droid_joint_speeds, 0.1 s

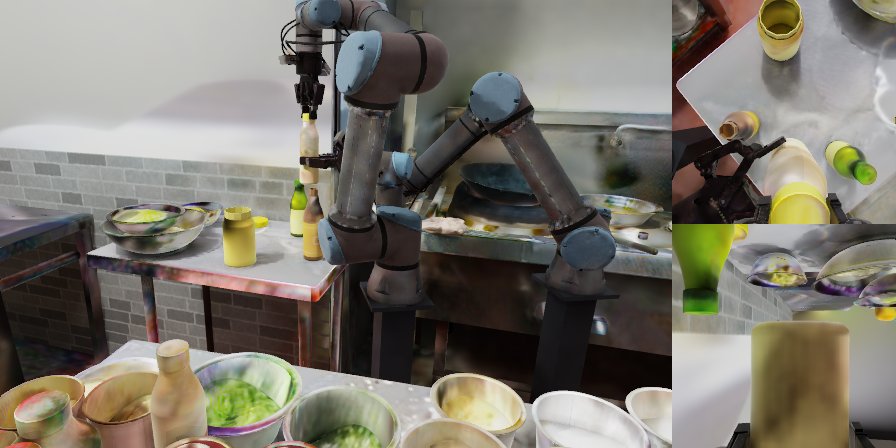R joints 147 -54 102 -228 -90 1, 310 468 323, 55 84 0, -84 55 0, 65. L joints 102 -107 86 -70 -90 78, 308 462 452, 0 0 -100, 91 42 0, 38. Camera -1080 583 539, 95 -14 -29, -14 -99 1

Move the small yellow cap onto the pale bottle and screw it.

[0.00, 0.00, 0.00, 0.00, 0.00, 0.00, 0.73, 0.00, 0.00, 0.01, -0.01, 0.00, 0.94, 1.00]
